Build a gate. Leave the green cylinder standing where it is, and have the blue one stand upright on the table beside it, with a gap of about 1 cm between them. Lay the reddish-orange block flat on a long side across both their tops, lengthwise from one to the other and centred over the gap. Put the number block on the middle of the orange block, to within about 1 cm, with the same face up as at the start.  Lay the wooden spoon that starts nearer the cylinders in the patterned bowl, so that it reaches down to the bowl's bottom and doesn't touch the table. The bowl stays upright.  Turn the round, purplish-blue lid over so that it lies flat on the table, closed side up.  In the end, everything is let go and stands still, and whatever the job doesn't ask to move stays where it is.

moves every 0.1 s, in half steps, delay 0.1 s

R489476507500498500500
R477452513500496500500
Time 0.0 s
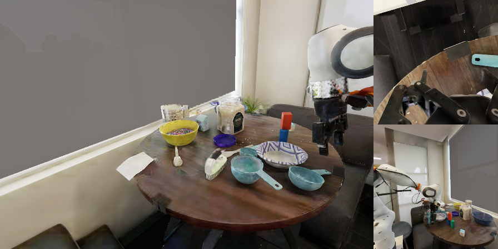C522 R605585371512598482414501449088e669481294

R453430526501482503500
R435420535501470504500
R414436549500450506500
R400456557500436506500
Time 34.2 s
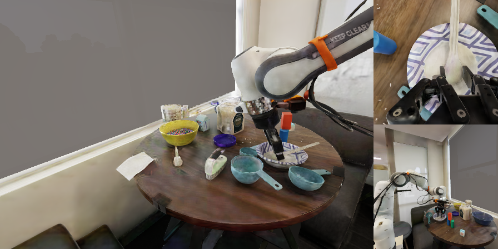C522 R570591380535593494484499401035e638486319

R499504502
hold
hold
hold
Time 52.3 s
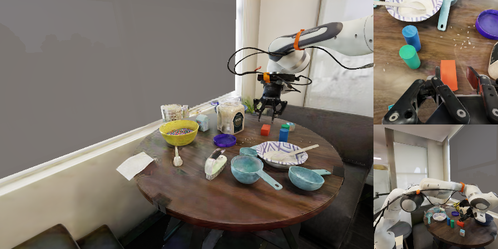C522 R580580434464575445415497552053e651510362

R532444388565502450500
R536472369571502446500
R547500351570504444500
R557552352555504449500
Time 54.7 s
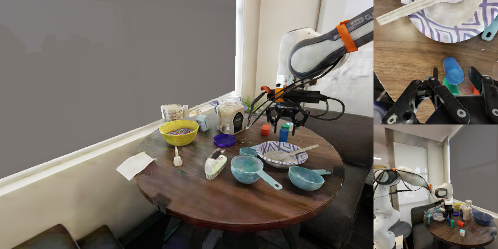C522 R587585407500600500415500552056e651482312

hold
R503498497
R503496497
R503496497
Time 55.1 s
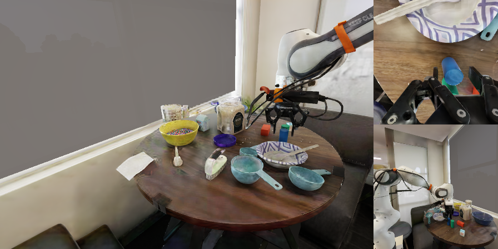C522 R586586407500600499415500552056e650482313

R503498497
R503498497
R503498497
R503498497
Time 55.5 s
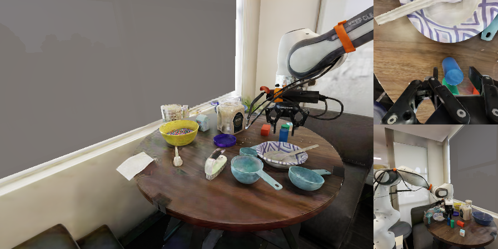C522 R586585407500600499415501552056e650482313

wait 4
R503498499502500501460
R503498499500500500460
R503500499500500500460
R503500499500500500460
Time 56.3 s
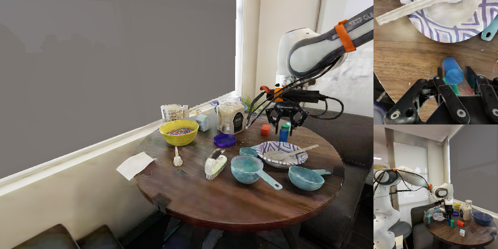C522 R587585407500600499415501552044e650482313

R503502499500500500466
R503502499500500500470
R503502499500500500470
R503502499500500500470
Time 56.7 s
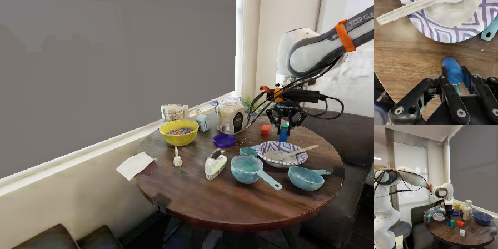C522 R587585407500600499415501552030e650482313

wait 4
R502502501
R501500503
R502500505
R502500507
R502500507
R500500506
R498500506
R498500506
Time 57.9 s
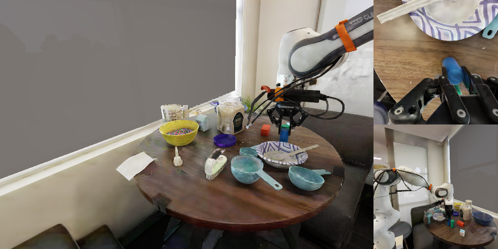C522 R588585408500600499415501552030e651482312

R499500504
R498500506
R497500503
R497500503
R497500503
R497500503
R497500503
R497500503
R497500503
R497500503
R497500503
R497500503
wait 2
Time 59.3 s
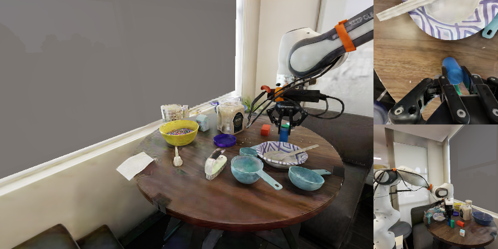C522 R587585408500600499415501552030e651482313

hold
hold
hold
hold
R500500500500500500522
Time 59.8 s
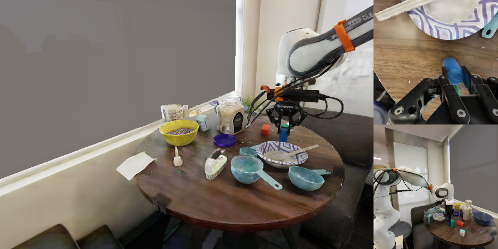C522 R587585408500600499414501552030e650482313

R500500500500500500522
R500500500500500500522
R500500500500500500515
R501500498500500500506
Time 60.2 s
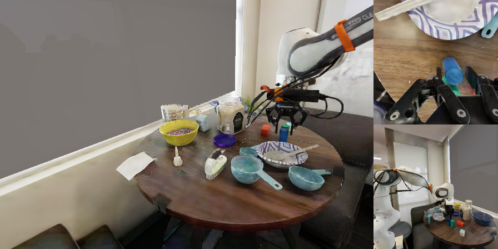C522 R587585408500600499414500552049e650482313

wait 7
R500486500
R500472500
R500454506
R499440510
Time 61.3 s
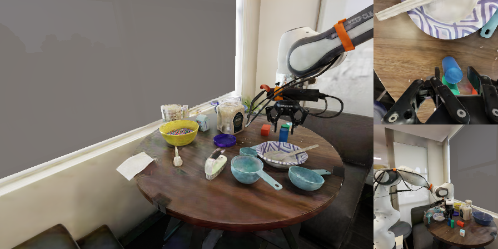C522 R587584408500600499414501552052e650482313

R494442530
R492452548
R489472570
R484492585
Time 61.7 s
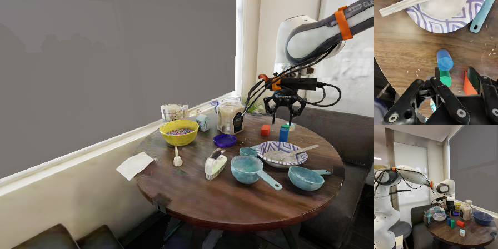C522 R586575412500600501414500552052e650482315

R482504576
R481510574
R482510566
R482506559
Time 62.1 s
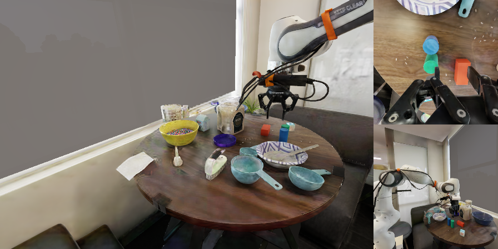C522 R584575423500600500414500551052e649485324

R484502552
R487500538
R490500530
R491500527
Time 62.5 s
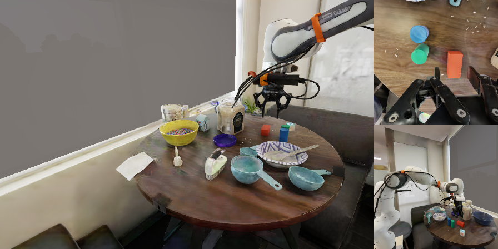C522 R582576429500600500414500550052e648487330

R492500525
R492502525
R492502525
R490504524
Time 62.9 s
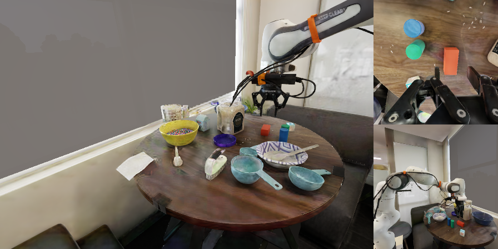C522 R581576432500600500414500550052e647488334

R492502518
R494502513
R494502506
R495502502
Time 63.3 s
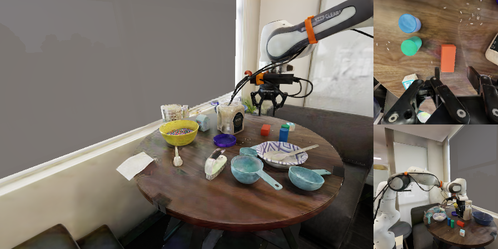C522 R581576435499600499414500550052e647490336

R497500503
R497500501
hold
hold
